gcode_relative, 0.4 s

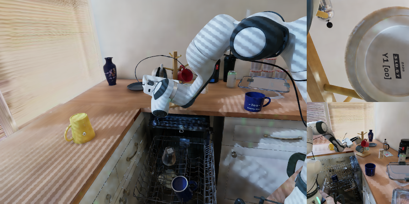R 773 45 244, 74 -56 38, 50 83 25, 15. Camera -60 605 478, 79 -46 -40, -53 -85 -7

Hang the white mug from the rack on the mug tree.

G91 G1 X-4.7 Y-13.4 Z-5.2 A0.0 B0.0 C0.0 S0.2
